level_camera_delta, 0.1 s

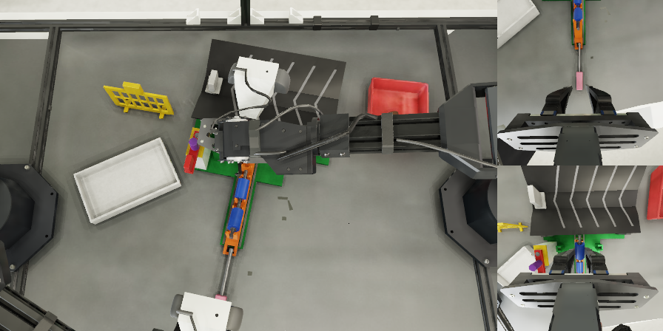R 1 685 255, 8 94 33, 98 -1 -22, 20. L -61 699 -45, 9 89 45, 98 1 -21, 39. Camera 780, 0 95 30, 100 0 0

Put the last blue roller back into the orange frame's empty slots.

R496504496501499501480 L500500500500500500501
